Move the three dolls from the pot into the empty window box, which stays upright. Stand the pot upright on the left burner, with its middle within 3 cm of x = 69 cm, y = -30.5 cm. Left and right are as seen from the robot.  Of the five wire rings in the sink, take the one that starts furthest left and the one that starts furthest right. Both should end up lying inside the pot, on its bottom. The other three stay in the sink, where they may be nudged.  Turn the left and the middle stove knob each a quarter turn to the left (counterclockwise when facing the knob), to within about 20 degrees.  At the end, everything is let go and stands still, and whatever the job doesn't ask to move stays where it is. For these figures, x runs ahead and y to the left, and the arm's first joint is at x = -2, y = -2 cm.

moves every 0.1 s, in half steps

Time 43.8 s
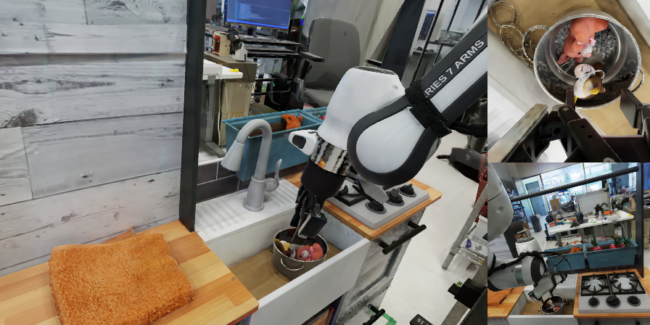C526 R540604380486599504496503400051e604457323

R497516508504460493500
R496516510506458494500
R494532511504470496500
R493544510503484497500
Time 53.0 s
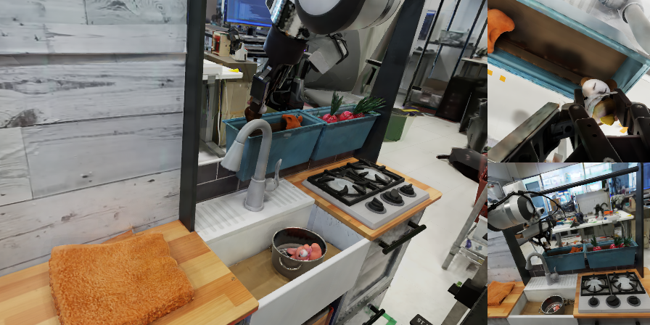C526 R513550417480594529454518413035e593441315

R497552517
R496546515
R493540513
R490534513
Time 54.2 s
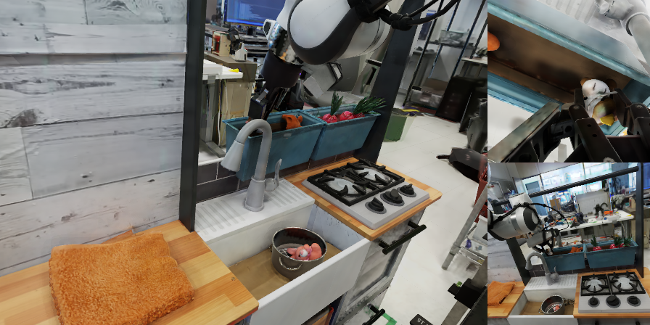C526 R514560417481594528453516413035e592449317

R490510513
R490508513
R493508510
R494506506
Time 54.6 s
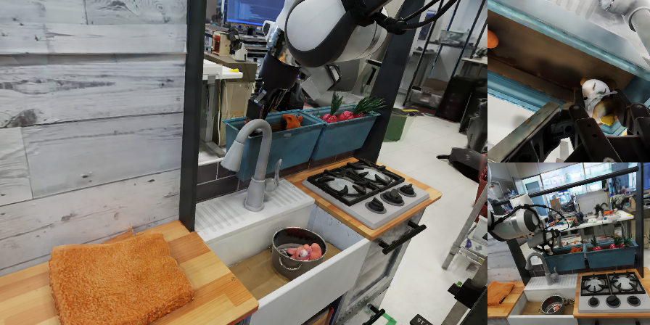C526 R513561418480594529452516414035e591450317

R499504504
hold
hold
hold
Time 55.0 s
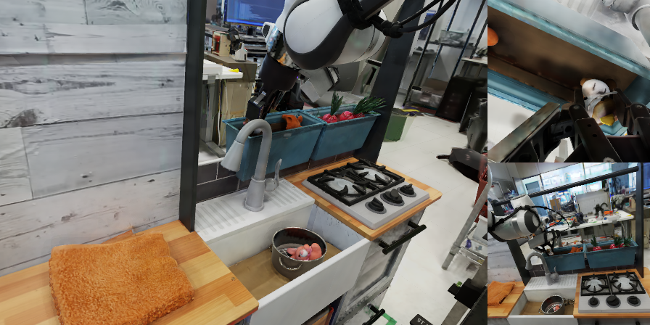C526 R513562419479593529453517413035e590451317

hold
hold
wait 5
R500500497499500499520
R500498497499500499520
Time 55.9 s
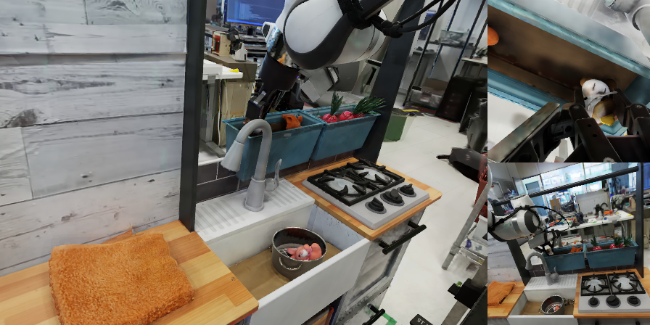C526 R513561419479593529453517413038e590451317

R500498497499500499520
R500498497499500499514
R500498497499500499505
hold
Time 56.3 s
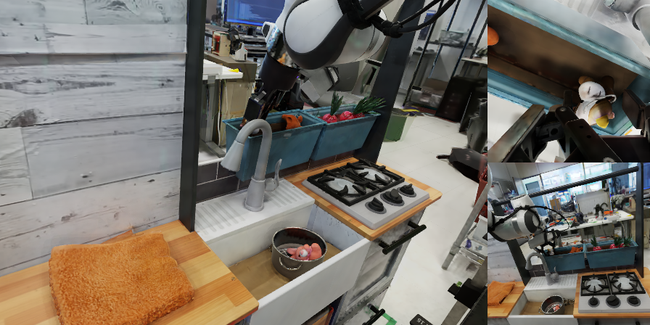C526 R513562419479593529453517413055e590451317

hold
hold
hold
hold
hold
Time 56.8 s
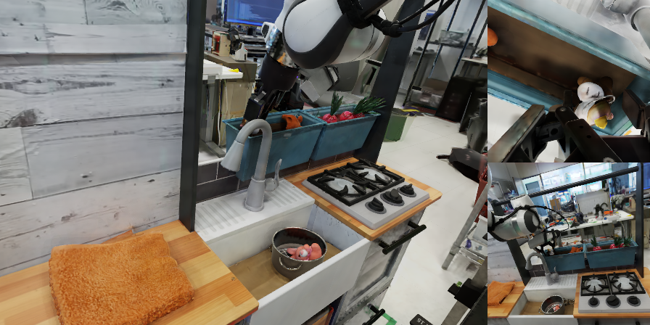C526 R513562419480594529453517413055e590451317

hold
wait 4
R509474497
R516446496
R544440488497504500500
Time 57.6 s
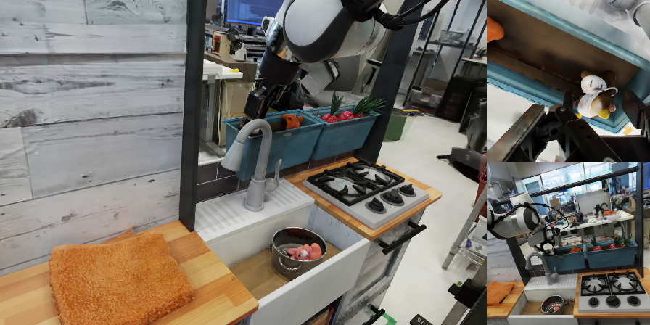C526 R513558420479593530453517413055e591449317

R573444477496506499500
R571464473494504500500
R583486467494506500500
R587500463494506500500
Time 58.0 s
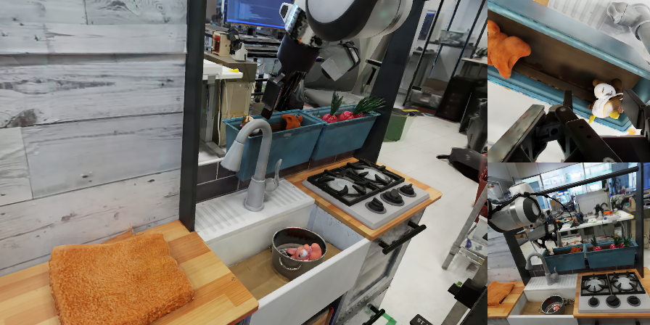C526 R523552419482594528451516414055e596440316

R593508461494506503500
R574506467497504503500
R576508466497504503500
R577508464497504503500
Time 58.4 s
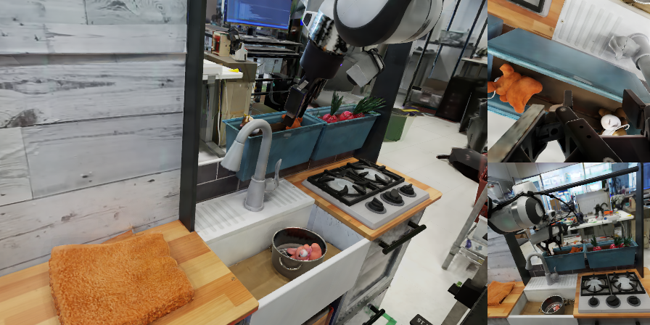C526 R535554416484595526449514415055e601434316

R583512462
R577528456496506501500
R570544449493506498500
R552544453493506498500
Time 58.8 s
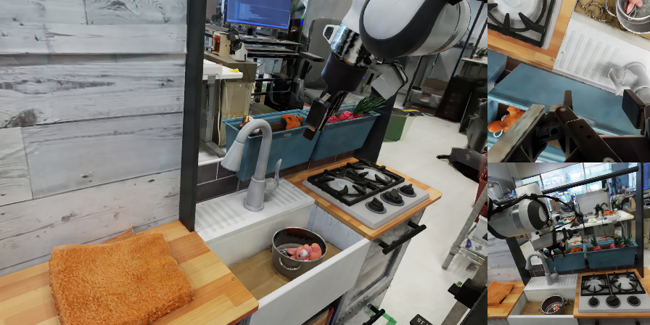C526 R546560410486597522446511416055e605431316

R528556454494506497500
R513564456494506497500
R502576456493508496500
R495564472497508497500
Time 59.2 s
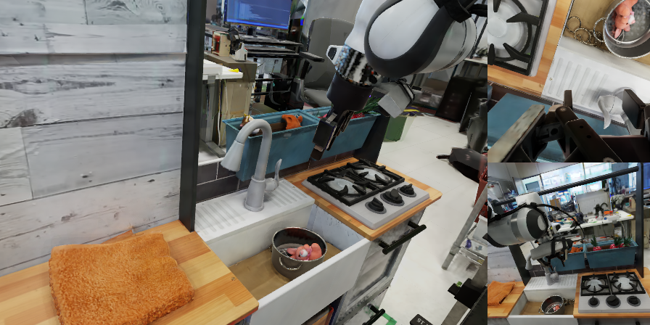C526 R549568403490598517446508417055e604432316

R491574473496510496494
R491580473496510496494
R489590472494510494500
R489578480496510496500
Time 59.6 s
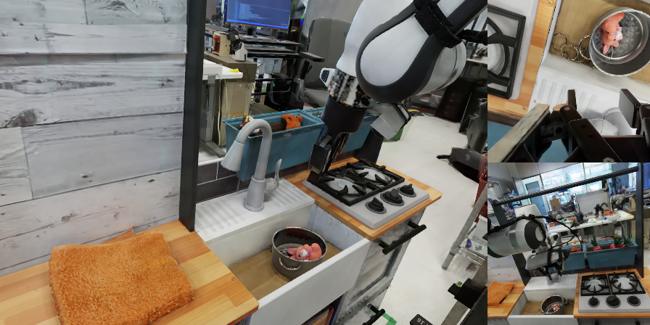C526 R549578396493599512444506418049e601436317

R488582484494510494500
R488586481493510493500
R489592480493510493500
R489582486494508494500
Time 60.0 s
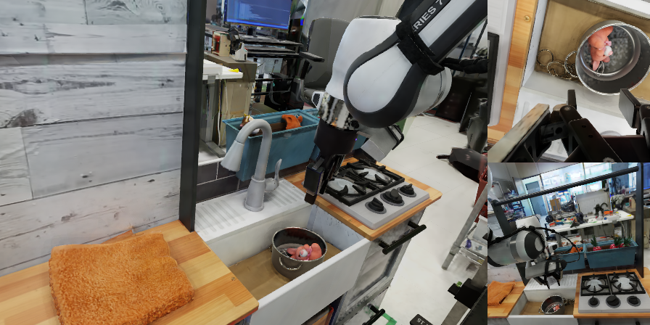C526 R548588391497600507442504419049e597442317

R489576489496508496500
R490568493497508494500
R490560496497508494500
R492554497497508494500
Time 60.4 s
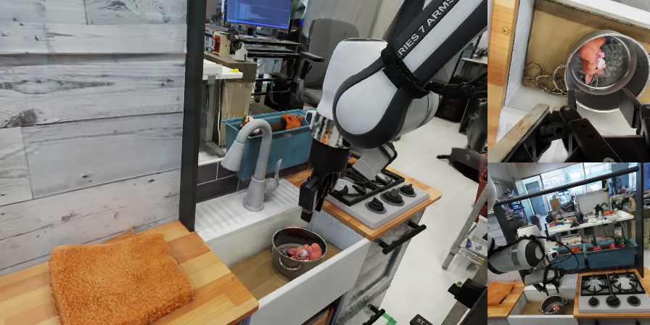C526 R548596387500600503440503420049e594448318

R492548500499508496500
R493542501500506497500
R494538503500506497500
R494536503500506497500
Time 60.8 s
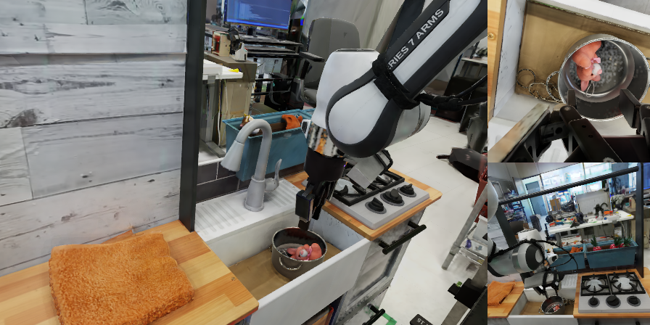C526 R547600385501600501439502421049e593452318

R496536504500506497500
R494536503501506499500
R496532504501506499500
R496526507503506497500
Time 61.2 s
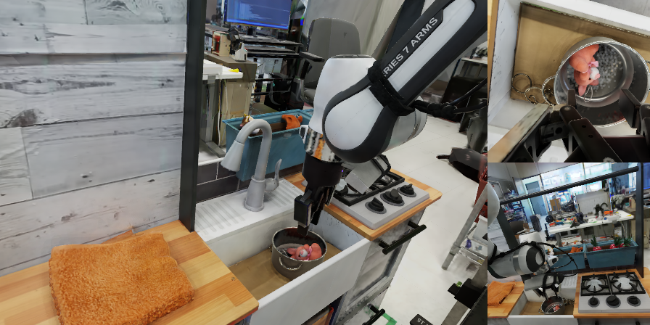C526 R547602384502600500439501421049e592454318

R497522508
R496518510
R496516510
R497516508
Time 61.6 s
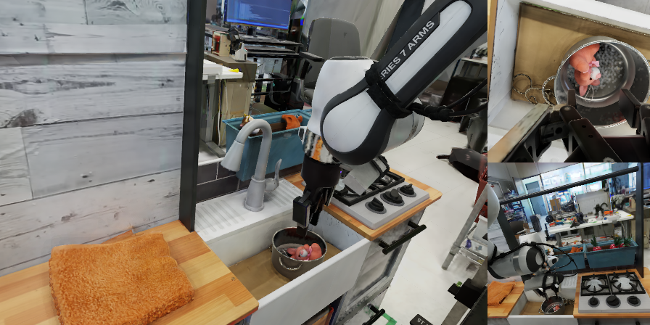C526 R547603385503600501438502422049e592455318

R498516507
R499512504
R499508504
R497502503
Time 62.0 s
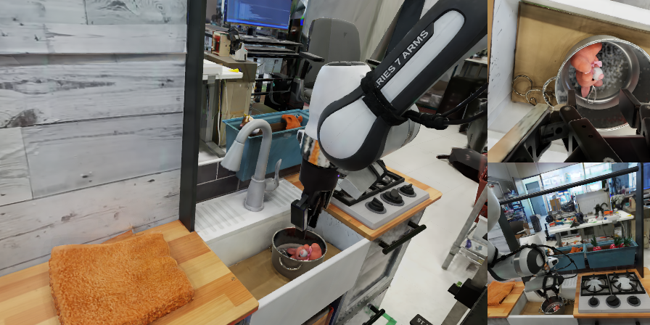C526 R547605385504600501437503422049e591457318

hold
hold
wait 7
R503510494497502500500
R506522492494506497500
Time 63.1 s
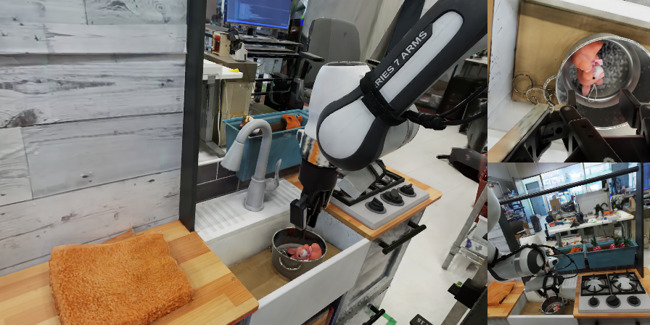C526 R546605385503600501436503423049e591457318

R506542492494506497500
R506554494494504497500
R503552500
R503550503
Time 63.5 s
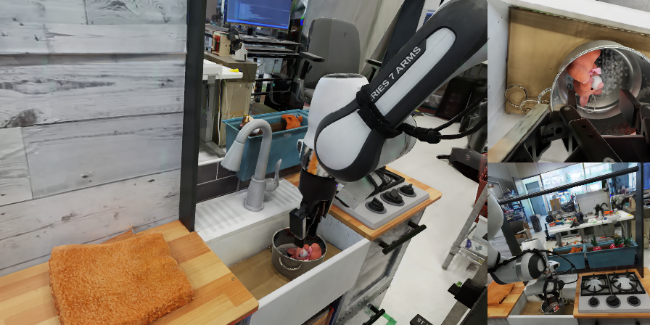C526 R547611384503600499435502424049e591461318

R503544506
R501538507
R501534507
R501528507
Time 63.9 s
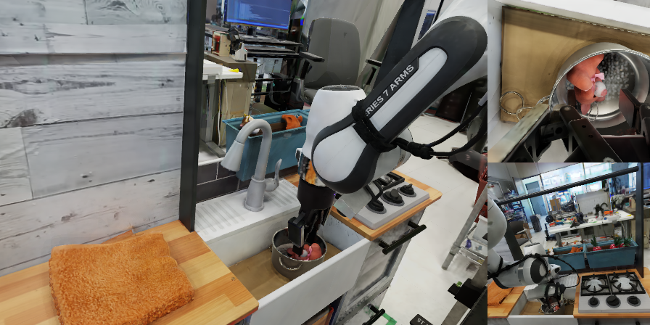C526 R547615384503600499435502424049e590466318

R501526507
R501526507
R501526504
R501524504
